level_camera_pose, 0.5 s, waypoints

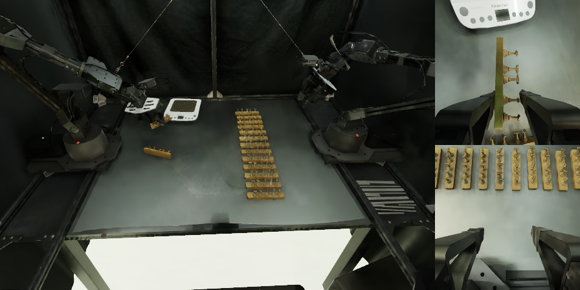R 317 427 804, -57 82 -1, -3 -1 100, 54. L -230 509 783, 44 84 32, 87 -31 -38, 27. Camera 588, 0 62 79, 100 1 0
R579607451443582499497499600054 L442627446544584532587469462027

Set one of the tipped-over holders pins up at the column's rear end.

R562605451442581499497499600047 L446625447556581517579454461000
